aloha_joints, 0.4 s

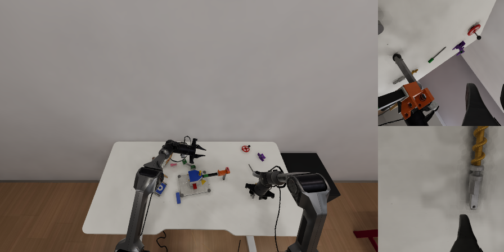R joints 5 117 -49 0 24 28, 295 -280 50, -2 0 -100, -41 -91 1, 39. L joints -13 148 -115 -72 57 -33, 514 8 150, 15 -86 -48, 82 -16 55, 26. Camera -49 76 1019, 67 2 -75, 1 -100 -2
[-0.218, 2.576, -2.004, -1.256, 0.988, -0.572, 0.26, 0.090, 2.041, -0.856, 0.007, 0.424, 0.490, 0.39]

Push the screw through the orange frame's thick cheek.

[-0.218, 2.576, -2.004, -1.256, 0.988, -0.572, 0.26, 0.103, 2.167, -0.880, -0.030, 0.329, 0.546, 0.33]
